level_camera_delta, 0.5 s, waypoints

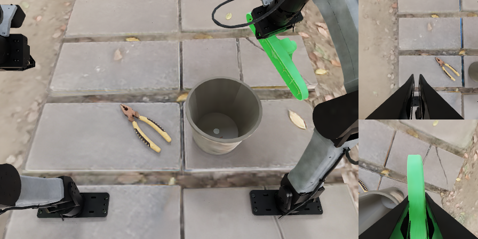R 225 424 482, -2 93 38, 93 -13 36, 24. L -349 412 363, 1 89 45, 100 -1 0, 12. Camera 712, 1 89 46, 100 -1 0

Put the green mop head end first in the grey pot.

R455440477532537509476 L500500500500500500499
